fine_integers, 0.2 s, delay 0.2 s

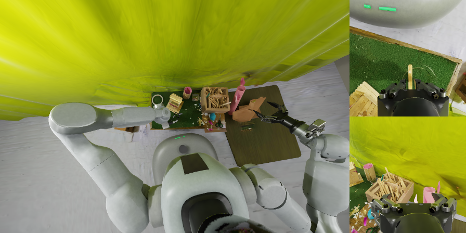R 299 -466 276, 77 29 -57, 37 -93 2, 97. L 357 112 13, 8 2 -100, -17 99 0, 19. Camera 210 53 899, 17 -3 -98, -16 -99 0
29864,-46621,27559,-26017,-5036,-13678,9660,35726,11182,1273,-2594,30450,140,1933

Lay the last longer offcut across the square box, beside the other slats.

29864,-46621,27558,-26017,-5035,-13678,9660,35725,11138,1086,-2605,30440,93,524
